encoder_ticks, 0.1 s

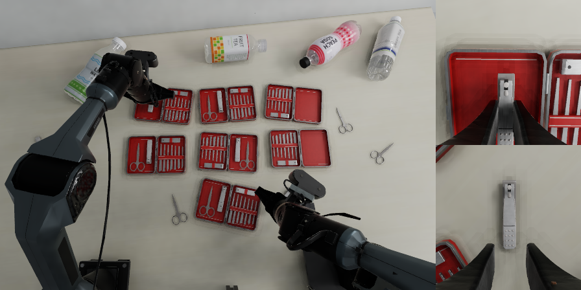R joints 56 88 -31 -14 41 112, 139 -162 43, 12 -13 -98, -70 -71 1, 28. L joints -11 136 -106 2 57 -6, 481 169 28, 15 -2 -99, -20 -98 -1, 12. Camera 156 -4 702, 24 -1 -97, -9 -100 -1
2690,3050,1690,1884,2513,3325,28,1927,3596,841,2072,2700,1981,12

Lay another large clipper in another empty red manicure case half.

2686,3046,1690,1884,2515,3326,29,1924,3582,843,2066,2696,1980,0
